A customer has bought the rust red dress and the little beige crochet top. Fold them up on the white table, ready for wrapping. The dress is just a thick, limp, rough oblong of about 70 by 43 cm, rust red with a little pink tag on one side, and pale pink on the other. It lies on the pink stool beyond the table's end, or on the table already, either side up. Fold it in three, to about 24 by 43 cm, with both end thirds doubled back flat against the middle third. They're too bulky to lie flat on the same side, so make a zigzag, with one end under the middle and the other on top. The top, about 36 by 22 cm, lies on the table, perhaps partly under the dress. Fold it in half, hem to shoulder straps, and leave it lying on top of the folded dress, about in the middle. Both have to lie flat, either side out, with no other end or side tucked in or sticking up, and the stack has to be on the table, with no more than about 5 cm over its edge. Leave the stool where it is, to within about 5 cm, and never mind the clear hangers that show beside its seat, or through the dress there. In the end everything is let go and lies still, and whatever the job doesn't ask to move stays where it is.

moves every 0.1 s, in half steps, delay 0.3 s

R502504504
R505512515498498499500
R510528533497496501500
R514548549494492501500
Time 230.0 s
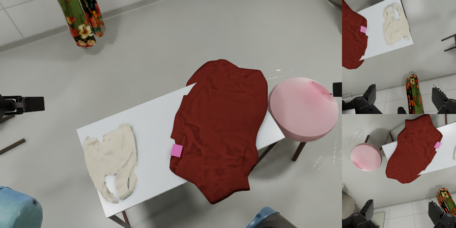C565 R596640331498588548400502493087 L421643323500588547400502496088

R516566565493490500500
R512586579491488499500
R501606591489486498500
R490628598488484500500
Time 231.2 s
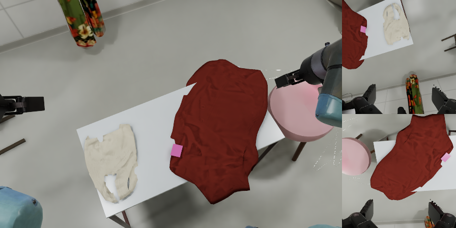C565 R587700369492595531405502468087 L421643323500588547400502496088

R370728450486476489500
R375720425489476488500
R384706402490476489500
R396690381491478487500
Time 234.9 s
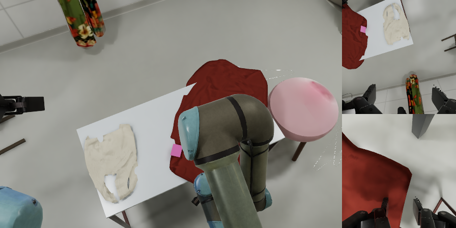C565 R536826311509599510435514425043 L421643323500588547400502496088

R501508503
R501508503
R499508502
R499506502
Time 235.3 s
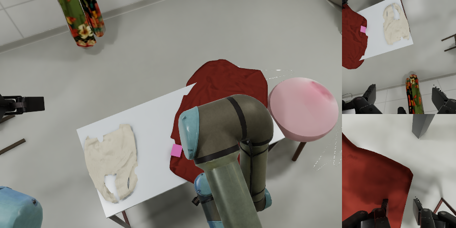C565 R536827311509599510435514425043 L421643323500588547400502496088

R499506502
R501506503
R501506503
R501506503
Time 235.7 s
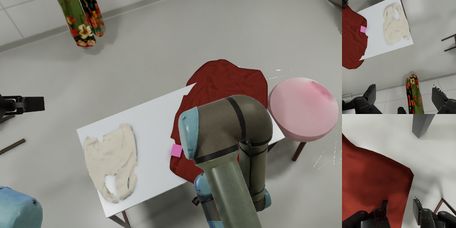C565 R536829312509599510435514425043 L421643323500588547400502496088

R500506500
R500506500
R500506500
R501506503
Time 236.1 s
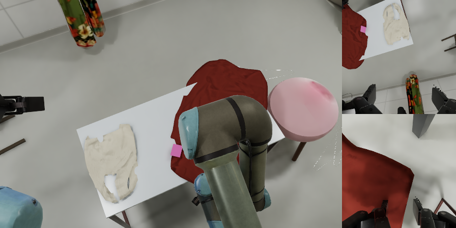C565 R536830312509599510435514425043 L421643323500588547400502496088

R501506503
R501504503
hold
hold
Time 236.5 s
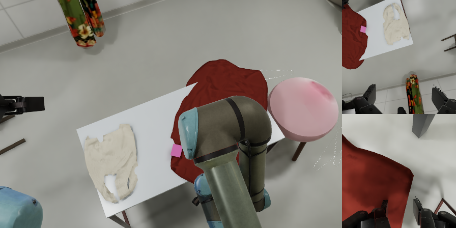C565 R536831312509599510435514425043 L421643323500588547400502496088

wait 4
R500500500500500500460
R500500500500500500460
R500500500500500500460
R500500500500500500472
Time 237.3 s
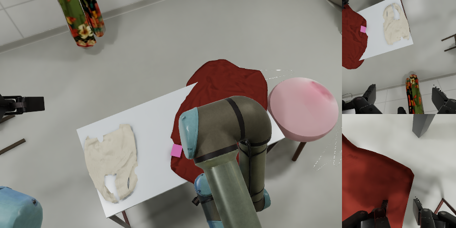C565 R536831312509599510435514425043 L421643323500588547400502496087

R500500500500500500487
R500500500500500500490
R500500500500500500490
R500500500500500500490
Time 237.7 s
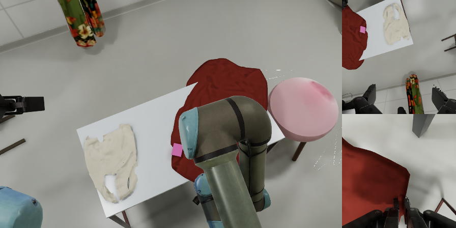C565 R536831312509599510435514425010 L421643323500588547400502496087

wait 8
R503454507494498494490
R503408514486496489490
R503372521482496484490
R499374523481496485490
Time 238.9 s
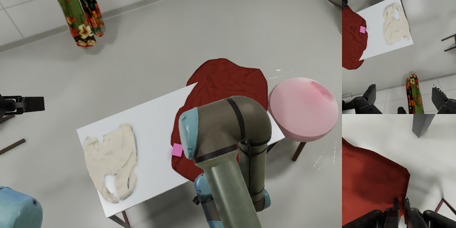C565 R536830312509599510435514425010 L421643323500588547400502496087

R486382522481496485490
R472388522481496485490
R449400524488502490490
R436406526493506493490
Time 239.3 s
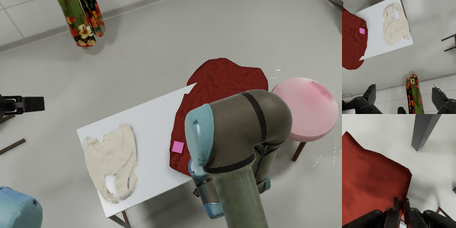C565 R537810315518598499438511422010 L421643323500588547400502496087

R416418524496510495490
R405422527496512495490
R396426526496512495490
R396426526496512495490
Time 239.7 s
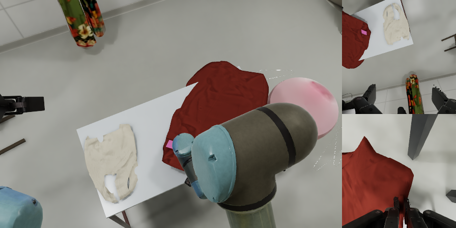C565 R528792319525596490437508422010 L421643323500588547400502496087

R394428525496512495490
R397428524495512497490
R396426526495512497490
R397426524496510495490
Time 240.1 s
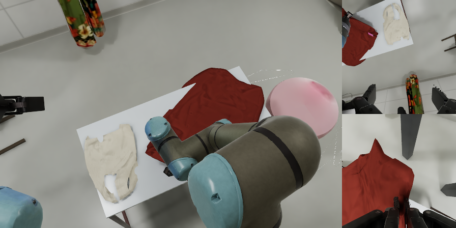C565 R507777324528595484431508428010 L421643323500588547400502496087

R397426527496512495490
R402428527496512495490
R411422536496512495490
R418418540497512493490
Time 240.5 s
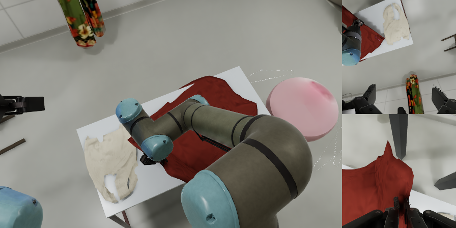C565 R491766329529594480427508432010 L421643323500588547400502496087

R431414549499514494490
R436412552499514494490
R443408559500514493490
R447404561500514493490
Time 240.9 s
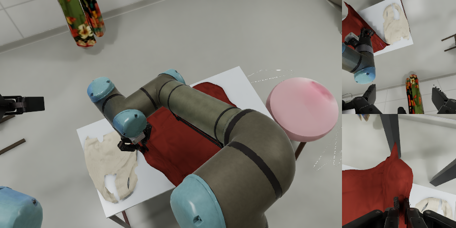C565 R475751335531592476422510438010 L421643323500588547400502496087

R457406563500516493490
R465406563500516493490
R489412562500514493490
R509414560500512496490
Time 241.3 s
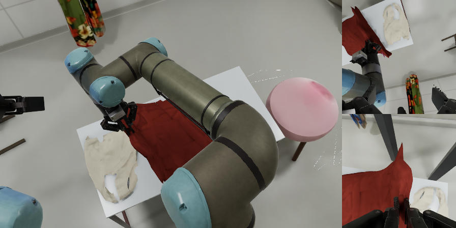C565 R465734346532591472417513445010 L421643323500588547400502496087

R544424557499510497490
R562426559500510500490
R582430554498508499490
R587422558500508500490
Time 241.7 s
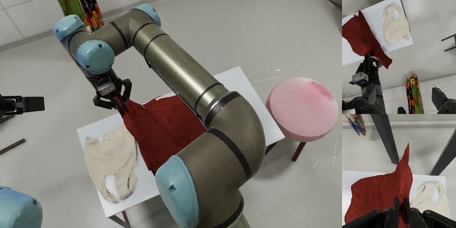C565 R464718357533589469413516453010 L421643323500588547400502496087

R557448534
R524474515
R498494499
R498496499
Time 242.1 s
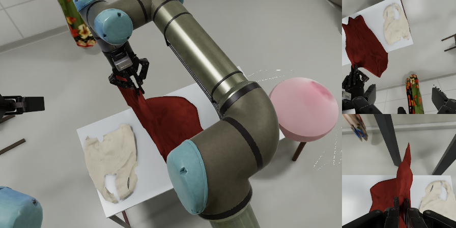C565 R478706367532589467411516457010 L421643323500588547400502496087

R498496499
R498496499
R498496499
hold
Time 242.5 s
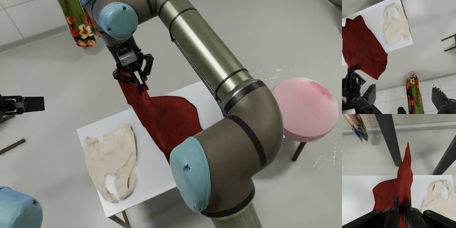C565 R479705368532589467411516458010 L421643323500588547400502496087

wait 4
R526506519499498502490
R591522563500496504490
R682542612497492508490
R753558631496490510490
R679540584497492508490
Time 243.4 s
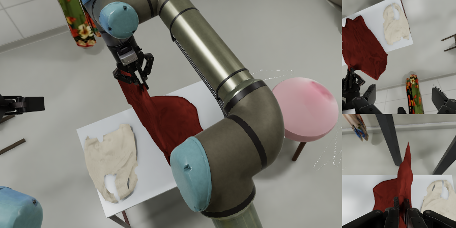C565 R484705372531589467411515457010 L421643323500588547400502496087

R683540562498494506490
R678538548498494503490
R686538543496494502490
R585518516
